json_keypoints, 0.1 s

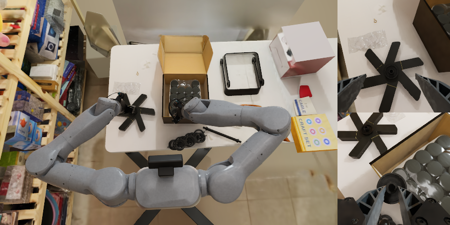R 377 -59 178, 30 32 -90, 74 -67 1, 18. L 430 211 186, 44 -19 -88, -39 -92 0, 82. Camera -29 -16 1314, 34 0 -94, -5 -100 -2
{"right": {"points": [341.2, -98.3, 286.0, 363.1, -46.7, 178.2, 391.2, -72.2, 178.4]}, "left": {"points": [377.3, 233.3, 291.8, 410.1, 163.8, 186.6, 449.8, 257.6, 186.2]}}

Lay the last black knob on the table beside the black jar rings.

{"right": {"points": [311.9, -75.1, 284.2, 339.6, -29.1, 176.4, 354.6, -42.3, 176.4]}, "left": {"points": [377.4, 233.5, 291.8, 410.1, 163.8, 186.5, 450.0, 257.9, 186.1]}}
